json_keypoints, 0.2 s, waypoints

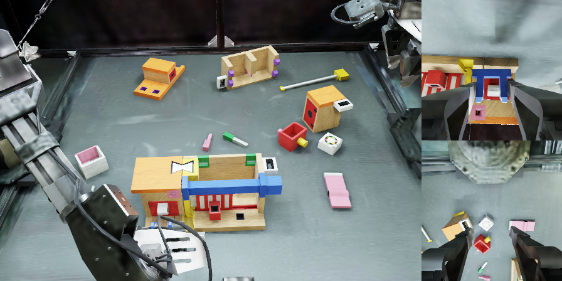R -4 -313 208, 0 0 -100, -100 1 0, 49. L -228 106 56, 69 1 -72, -5 100 -3, 34. Camera -562 8 586, 72 3 -70, 1 -100 -3
{"right": {"points": [-4.2, -313.3, 328.5, 30.4, -313.1, 208.5, -38.5, -312.2, 208.4]}, "left": {"points": [-311.4, 104.5, 142.3, -229.5, 132.9, 55.2, -226.9, 79.5, 56.7]}}

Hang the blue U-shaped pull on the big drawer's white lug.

{"right": {"points": [-3.2, -313.2, 328.2, 31.4, -313.2, 208.2, -38.1, -312.2, 208.3]}, "left": {"points": [-303.7, 106.1, 134.4, -219.7, 118.6, 49.0, -218.8, 98.6, 49.4]}}
